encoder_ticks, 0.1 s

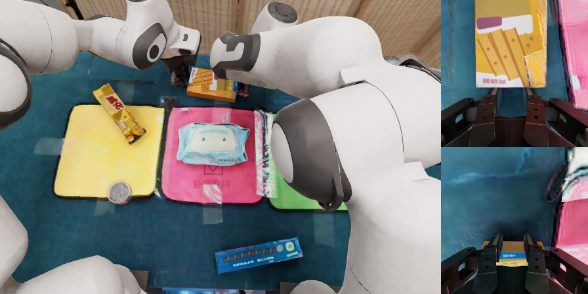R joints 19 38 -2 -108 24 149 47, 607 -40 27, 2 20 -98, -100 9 0, 30. L joints 30 48 -39 -106 27 142 29, 623 134 26, -3 -20 -98, -100 10 1, 30. Camera 100 -9 869, 34 2 -94, 8 -100 1
2268,2481,2022,814,2325,3739,2587,30,2384,2593,1605,839,2357,3664,2375,30

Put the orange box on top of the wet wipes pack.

2272,2483,2025,820,2324,3738,2595,30,2379,2593,1603,837,2355,3668,2369,30
